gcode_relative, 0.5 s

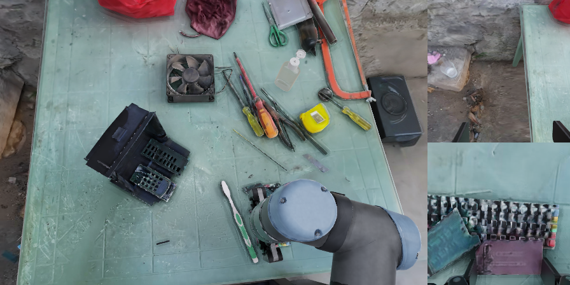R 249 -149 8, -1 0 -100, -100 -8 1, 70. L 371 476 421, 48 -2 -88, -1 -100 2, 87. Camera 218 -12 692, 33 -9 -94, -11 -99 5

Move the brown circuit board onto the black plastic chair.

T1 G91 G1 X-0.5 Y7.8 Z29.6 A0.6 B0.0 C0.4 S29.8
